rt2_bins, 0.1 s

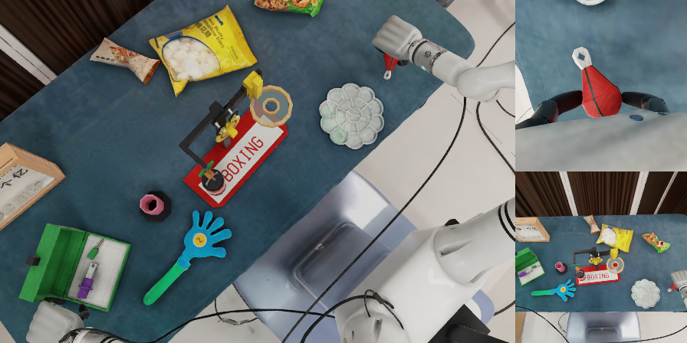R 371 -442 49, -16 -18 -97, 98 5 -17, 43, tips 0 96 124, -12 134 148, -18 69 92, -34 75 80, -51 77 69. L 450 531 81, 26 -19 -95, 87 47 15, 33, tips -1 96 121, 17 126 146, 20 69 88, 37 74 78, 53 77 69. Camera 256 158 1052, 13 -14 -98, -69 -73 1

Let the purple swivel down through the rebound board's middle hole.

0 128 127 128 129 130 114 255 128 128 128 128 128 128 128 128 128 128 128 128 128 128 128 128 128 128 128 128 128 181 128 128 128 128 128 128 128 128 128 128 128 128 128 128 128
